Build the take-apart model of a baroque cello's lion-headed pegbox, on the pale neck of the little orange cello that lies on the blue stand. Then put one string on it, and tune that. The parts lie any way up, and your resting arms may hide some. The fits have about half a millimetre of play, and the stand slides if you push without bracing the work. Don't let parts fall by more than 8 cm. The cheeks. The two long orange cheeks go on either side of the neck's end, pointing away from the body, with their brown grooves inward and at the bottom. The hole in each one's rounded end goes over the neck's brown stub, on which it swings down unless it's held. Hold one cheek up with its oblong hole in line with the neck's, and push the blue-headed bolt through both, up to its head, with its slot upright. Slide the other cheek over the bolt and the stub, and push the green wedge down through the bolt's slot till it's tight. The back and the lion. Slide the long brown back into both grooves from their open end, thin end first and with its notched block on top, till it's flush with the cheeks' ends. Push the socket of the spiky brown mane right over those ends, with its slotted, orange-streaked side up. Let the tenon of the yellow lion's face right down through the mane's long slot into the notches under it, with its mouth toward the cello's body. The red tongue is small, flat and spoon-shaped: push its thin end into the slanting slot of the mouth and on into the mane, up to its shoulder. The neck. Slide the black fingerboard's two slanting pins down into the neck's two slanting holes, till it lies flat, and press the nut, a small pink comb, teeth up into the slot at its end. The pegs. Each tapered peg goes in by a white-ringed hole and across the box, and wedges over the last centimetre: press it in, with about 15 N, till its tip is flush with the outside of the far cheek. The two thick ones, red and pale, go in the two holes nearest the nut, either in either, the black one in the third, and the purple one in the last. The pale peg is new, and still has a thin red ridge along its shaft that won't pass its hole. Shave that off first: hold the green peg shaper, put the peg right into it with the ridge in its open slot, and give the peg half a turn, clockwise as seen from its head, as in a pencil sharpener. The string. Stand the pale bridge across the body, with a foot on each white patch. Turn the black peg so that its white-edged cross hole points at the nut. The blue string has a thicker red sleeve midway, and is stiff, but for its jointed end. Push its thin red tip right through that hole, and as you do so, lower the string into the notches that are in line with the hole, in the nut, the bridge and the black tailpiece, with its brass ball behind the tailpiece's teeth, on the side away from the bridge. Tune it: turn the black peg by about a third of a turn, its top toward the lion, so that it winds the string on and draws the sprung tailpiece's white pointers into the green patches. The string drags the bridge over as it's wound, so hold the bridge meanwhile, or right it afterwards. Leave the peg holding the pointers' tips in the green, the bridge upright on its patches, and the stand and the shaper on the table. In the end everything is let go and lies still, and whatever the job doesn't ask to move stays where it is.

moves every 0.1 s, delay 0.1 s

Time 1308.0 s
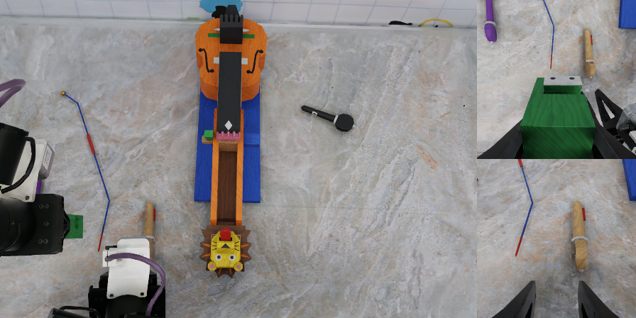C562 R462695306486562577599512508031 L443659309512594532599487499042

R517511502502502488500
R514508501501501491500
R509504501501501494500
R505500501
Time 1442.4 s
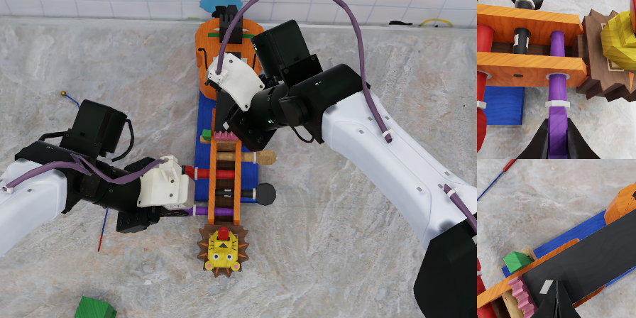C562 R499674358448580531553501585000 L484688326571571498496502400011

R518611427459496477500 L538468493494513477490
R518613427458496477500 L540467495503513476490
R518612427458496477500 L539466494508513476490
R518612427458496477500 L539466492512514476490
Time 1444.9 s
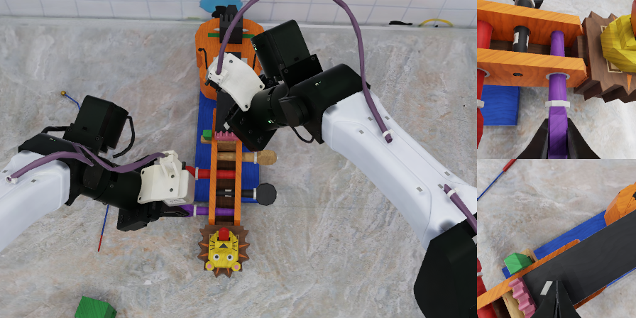C562 R499674358448580531553501585000 L484688326571570498496501400011

R501490501501500501500 L499500500500500500514
R506481495 L499500500500500500509
R507473494 L499500500500500500507
R508464494502500500500
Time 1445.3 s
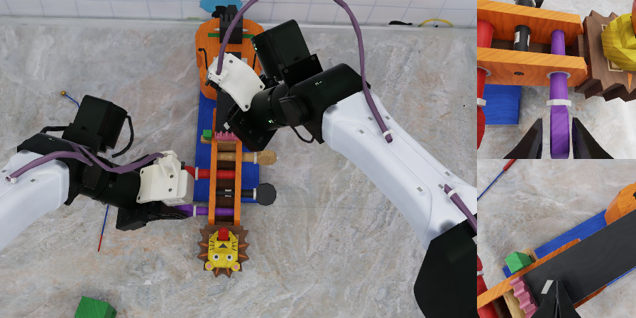C562 R499674357449581529552502585000 L483688327571570498496501400020

R505465499504500502500 L490493493497501500500
R503470502505500503500 L480485486495503501500
R503480503504501502500 L469474486495503502500
R502485503503501502500 L466464489497503502500
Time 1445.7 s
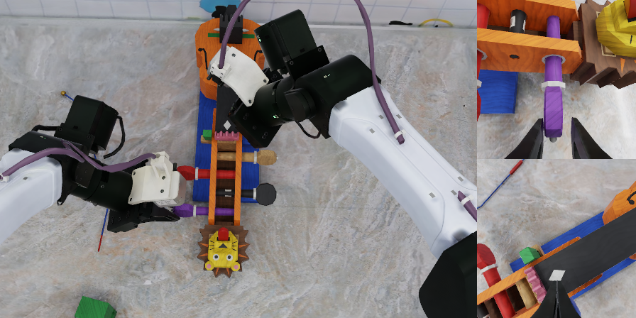C562 R500668356448580530552501585000 L476685326570572496496498400020

R502486504503501502500 L455469496498502510540
R502486504503501502500 L445480500498501518540
R502486504503501502500 L431499508496500530527
R502486504503501502500 L421514513494498538507
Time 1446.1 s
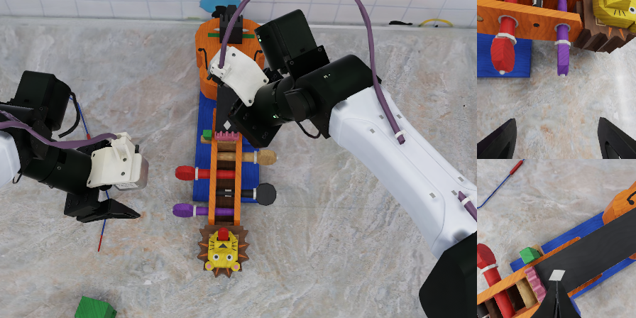C562 R500668356448580530552501585000 L461677330560580501498502400062

R502486504503501502500 L416525516492497543500
R502487503 L413531517491495545500
R501491502 L412528518491495545500
R500497501 L411524521492495545500
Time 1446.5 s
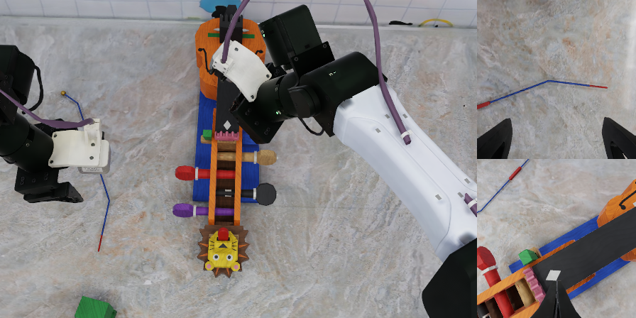C562 R500664357447578533553499585000 L434684339519598502505501400065

L411522523493494545500
R500503500 L411521522493494546500
R500503500 L414520521493494544500
R500503500 L417518524494494543500
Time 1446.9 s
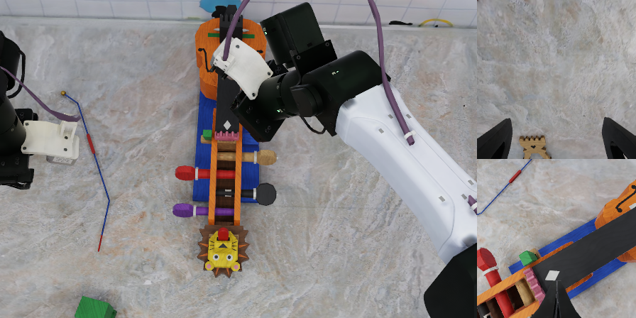C562 R500664357447578533553499585000 L413690345484599498511499401065

R500503500 L428517524496495537500
R500503500 L438515522497496532500
R500503500 L455512517498497523500
R500503500 L468510514498498517500
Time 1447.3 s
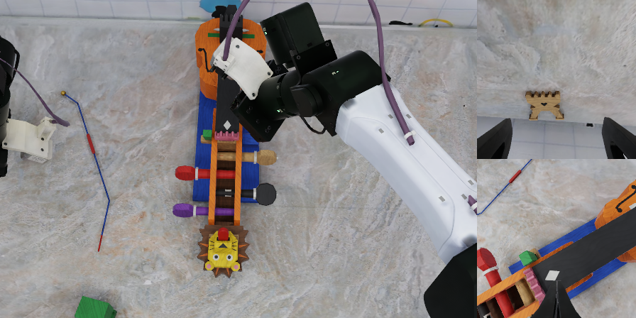C562 R500664357447578533553499585000 L395695350457590492515499401065

R500503500 L480507510499499511500
R500503500 L487506508499499508500
R500503500 L491505506499499506500
R500503500 L492506506498500505500
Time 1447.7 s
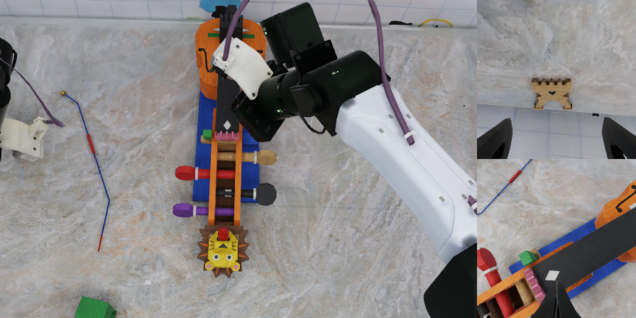C562 R500664357447578533553499585000 L392696352453588492516500401065

R500503500 L493506505498500505500
R500503500 L493506505498499505500
R500502500 L494506503498499504500
R500503500 L496503502
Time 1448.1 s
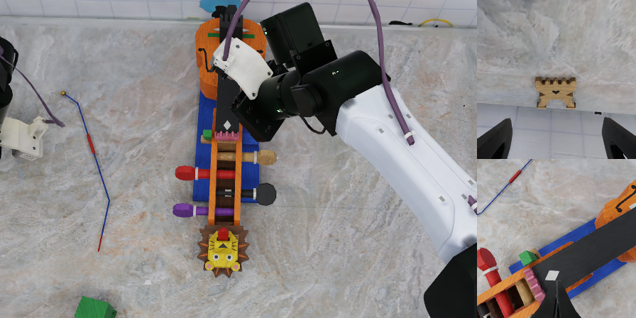C562 R500664357447578533553499585000 L391697353450586491516499401065

R499502500
R499503500
R500502500
R500502500
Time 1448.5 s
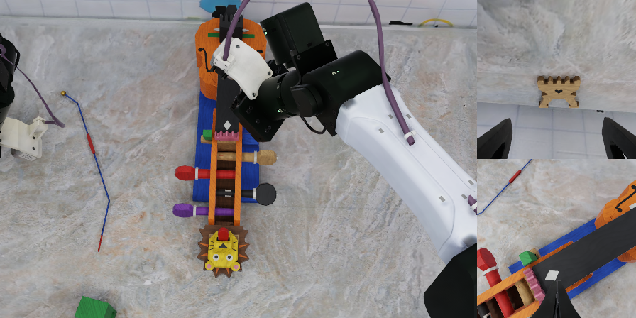C562 R500664357447578533553499585000 L390697353448585491516499401065

R499502500
R500502500
R500502500
R500502500 L501501499
L501501498
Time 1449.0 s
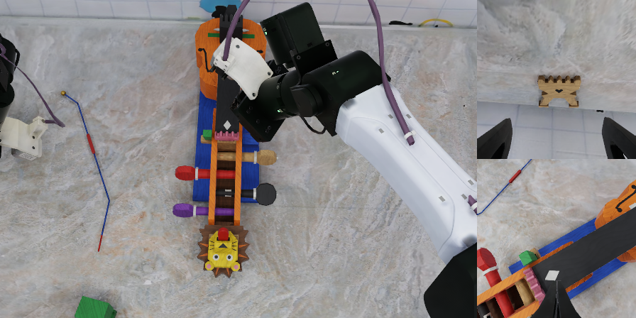C562 R501664357447578533553499585000 L390697353448585491517500401065

hold
hold
hold
L501501499
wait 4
L495509501501501500500
L488518503
L484525502
L481529501
L485526500
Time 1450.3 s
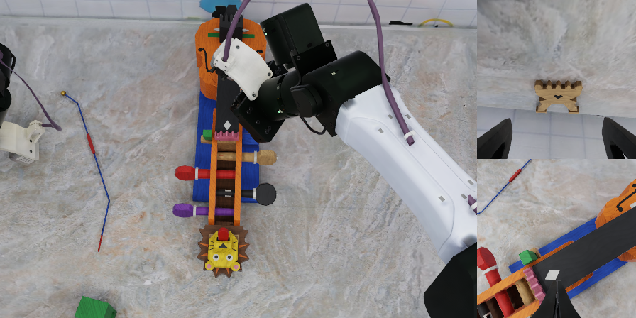C562 R501664357447578533553499585000 L386703352449585489519499402065

L489521502500502500500
L492516503
L493514502500502499500
L494510501
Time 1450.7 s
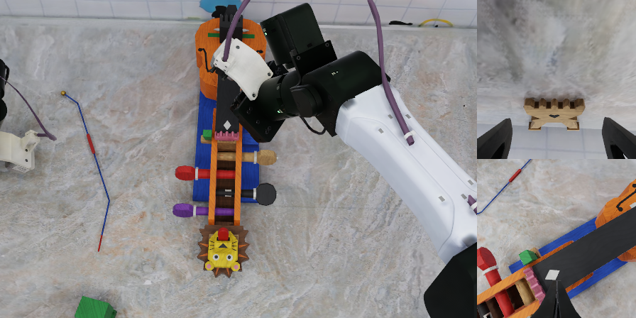C562 R501664357447578533553499585000 L384707352449585489519499402065

L496508501
L498508501
L499507501
L499507501
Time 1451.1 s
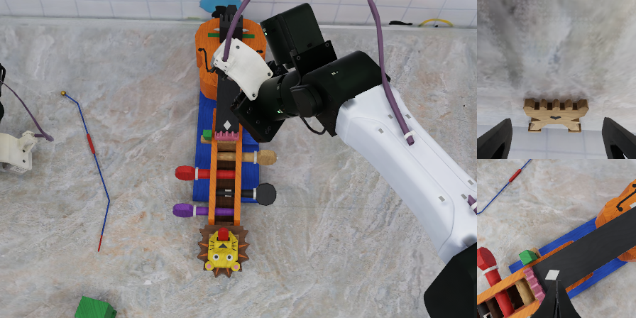C562 R501664357447578533553499585000 L383707352449585489519499402065

L499507501
L500506501
L500504501
L500502501
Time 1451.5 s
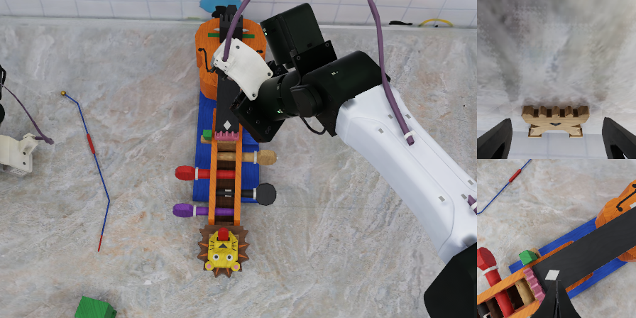C562 R501664357447578533553499585000 L383709352449585489518498402065

hold
hold
hold
hold
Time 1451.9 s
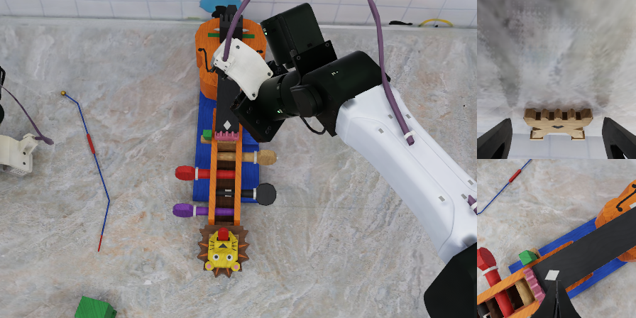C562 R501664357447578533553499585000 L383709352449586490517499401065

L502500500500500500460
L503500501500501500460
L503500501500501501460
L503499501500501501460
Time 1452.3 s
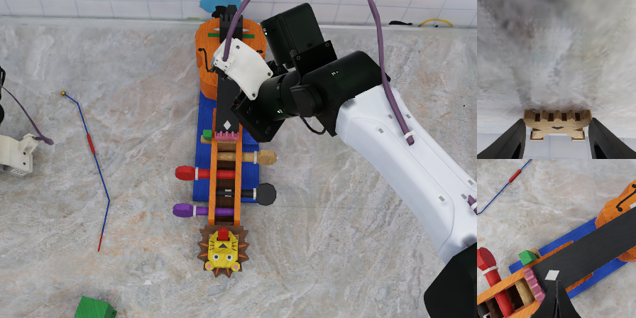C562 R501664357447578533553499585000 L383709352449586490517499401045

L504486497498501500460
L504473493496501500460
L504464497498501500490
L503456503501501501490
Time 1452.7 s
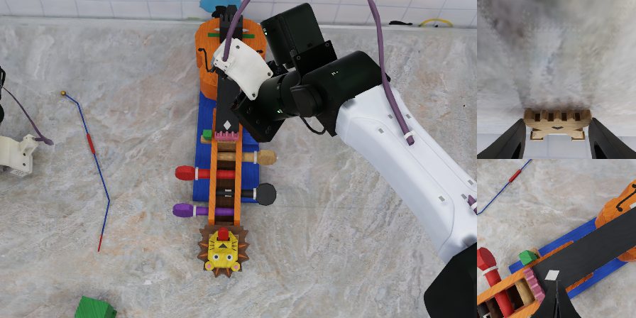C562 R501664357447578533553499585000 L383708351450586488517496402045

L502461505503501501490
L503468502503501501490
L503473500
L503474500
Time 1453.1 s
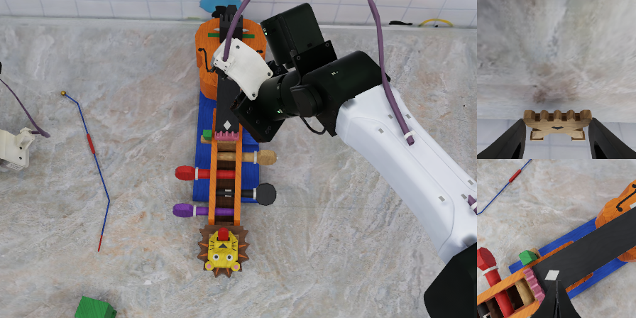C562 R501664357447578533553499585000 L383704352450586488517496402045

L503474501503501501490
L503474502503501501490
L502476503503501501490
L501481503503500501490
